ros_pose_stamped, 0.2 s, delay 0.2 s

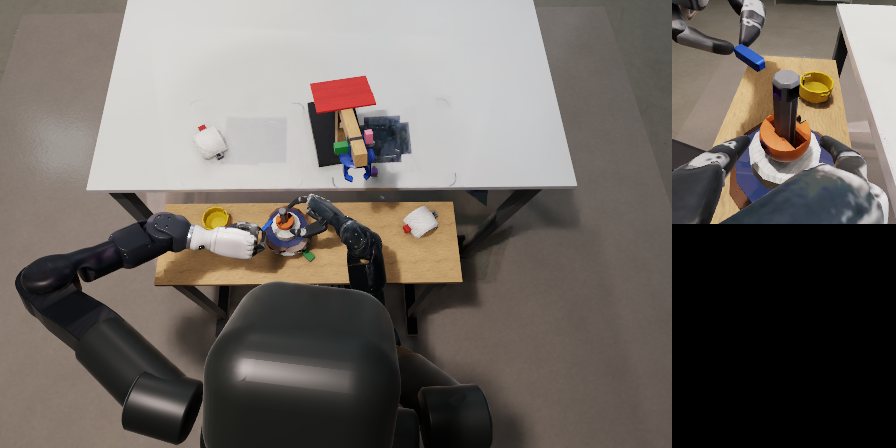R 437 87 53, -13 86 -50, 99 16 1, 57, tips -1 78 171, 6 151 175, -6 102 117, -26 105 118, -44 107 116. L 386 148 97, 65 -57 -50, -66 -75 0, 5, tips -6 90 179, -5 122 181, 9 98 122, 27 101 123, 45 104 119. Camera 12 -37 1085, 37 1 -93, 4 -100 0
right_pose: {position: {x: 0.4368, y: 0.0867, z: 0.0527}, orientation: {x: -0.560, y: -0.660, z: -0.328, w: 0.378}}
right_gripper: {position: 0.0572}
right_thumb: {thumb_x: -0.0007, thumb_y: 0.0783, thumb_z: 0.1705}
right_index: {index_x: 0.0062, index_y: 0.1505, index_z: 0.1752}
right_middle: {middle_x: -0.0064, middle_y: 0.1024, middle_z: 0.1175}
right_ring: {ring_x: -0.0260, ring_y: 0.1049, ring_z: 0.1177}
right_little: {little_x: -0.0441, little_y: 0.1073, little_z: 0.1161}
left_pose: {position: {x: 0.3861, y: 0.1482, z: 0.0970}, orientation: {x: 0.811, y: -0.306, z: 0.467, w: 0.174}}
left_gripper: {position: 0.0054}
left_thumb: {thumb_x: -0.0062, thumb_y: 0.0897, thumb_z: 0.1790}
left_index: {index_x: -0.0047, index_y: 0.1222, index_z: 0.1807}
left_middle: {middle_x: 0.0094, middle_y: 0.0982, middle_z: 0.1217}
left_ring: {ring_x: 0.0266, ring_y: 0.1011, ring_z: 0.1235}
left_little: {little_x: 0.0446, little_y: 0.1042, little_z: 0.1194}

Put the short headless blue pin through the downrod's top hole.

right_pose: {position: {x: 0.4343, y: 0.0952, z: 0.0470}, orientation: {x: -0.556, y: -0.660, z: -0.329, w: 0.382}}
right_gripper: {position: 0.0636}
right_thumb: {thumb_x: -0.0007, thumb_y: 0.0786, thumb_z: 0.1705}
right_index: {index_x: 0.0062, index_y: 0.1502, index_z: 0.1752}
right_ring: {ring_x: -0.0260, ring_y: 0.1049, ring_z: 0.1176}
right_little: {little_x: -0.0441, little_y: 0.1073, little_z: 0.1160}
left_pose: {position: {x: 0.3860, y: 0.1482, z: 0.0969}, orientation: {x: 0.812, y: -0.305, z: 0.467, w: 0.174}}
left_gripper: {position: 0.0000}
left_index: {index_x: -0.0047, index_y: 0.1224, index_z: 0.1808}
